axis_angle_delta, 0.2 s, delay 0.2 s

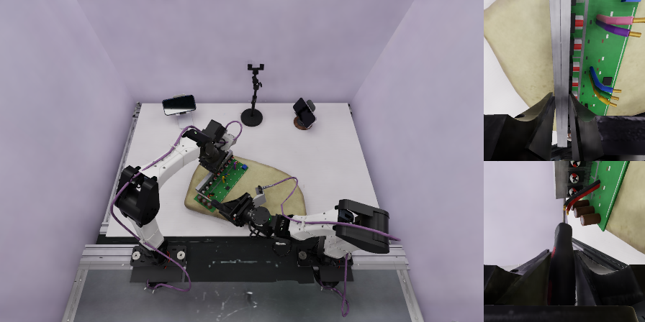R 140 71 135, 60 75 -27, -16 -22 -96, 27. L 308 112 113, 25 -18 -95, -57 -82 0, 16. Camera -157 3 970, 51 0 -86, 0 -100 0

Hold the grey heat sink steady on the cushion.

right position: -0.2 0.1 0.1; rotation: 0.43 -0.04 0.90 0.8; gripper: 0.0
left position: -2.1 0.6 -2.1; rotation: 0.41 0.91 0.05 6.1; gripper: 0.0
